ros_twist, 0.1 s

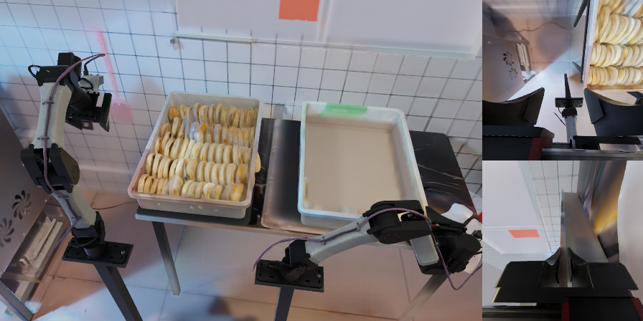R 224 -741 101, 100 -3 -1, -1 2 -100, 14. L 279 354 295, 45 -3 -89, -1 -100 2, 87. Camera -557 -222 1081, 69 8 -72, 13 -99 1

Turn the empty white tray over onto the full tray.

right_twist: {linear: {x: 0.000, y: -0.001, z: -0.005}, angular: {x: -0.01, y: 0.00, z: -0.06}}
right_gripper: {position: 0.000}
left_twist: {linear: {x: 0.000, y: 0.000, z: 0.000}, angular: {x: 0.00, y: 0.00, z: 0.00}}
left_gripper: {position: 0.087}
